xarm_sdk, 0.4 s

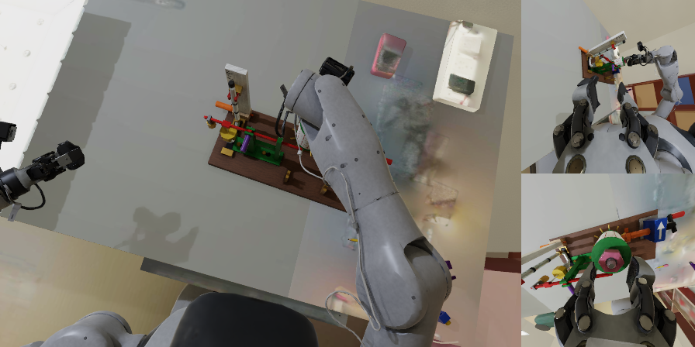R 565 -47 236, 24 -8 -97, -29 -96 0, 55. L 335 439 304, 74 -63 -24, -14 -49 86, 32. Camera 242 4 1031, 21 6 -98, 26 -97 0
right.set_servo_cartesian([564.6, -47.4, 236.0, 179.9, -14.8, -17.1])
right.set_gripper_position(391)
left.set_servo_cartesian([335.5, 438.9, 304.1, 105.7, -26.8, 42.2])
left.set_gripper_position(224)

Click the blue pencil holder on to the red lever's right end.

right.set_servo_cartesian([532.9, -81.7, 255.3, 179.7, -15.4, -17.0])
right.set_gripper_position(354)
left.set_servo_cartesian([335.4, 438.9, 304.0, 105.7, -26.8, 42.2])
left.set_gripper_position(225)
